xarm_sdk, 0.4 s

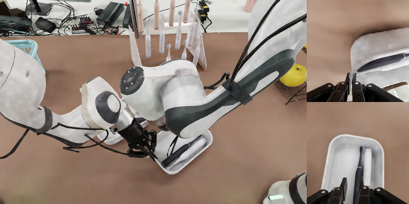R 221 -165 134, 12 -39 -91, -72 -67 19, 24. L 158 -76 63, -40 -54 -74, 57 -78 27, 8. Camera -111 -69 769, 59 -1 -80, -2 -100 0
right.set_servo_cartesian([220.9, -165.4, 133.5, 168.2, -20.8, -42.7])
right.set_gripper_position(232)
left.set_servo_cartesian([158.2, -75.9, 63.4, 160.1, 38.1, 23.5])
left.set_gripper_position(72)

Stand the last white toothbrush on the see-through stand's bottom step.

right.set_servo_cartesian([204.5, -162.7, 130.8, 164.5, -19.1, -47.9])
right.set_gripper_position(233)
left.set_servo_cartesian([156.6, -74.8, 59.4, 160.5, 38.3, 23.6])
left.set_gripper_position(0)
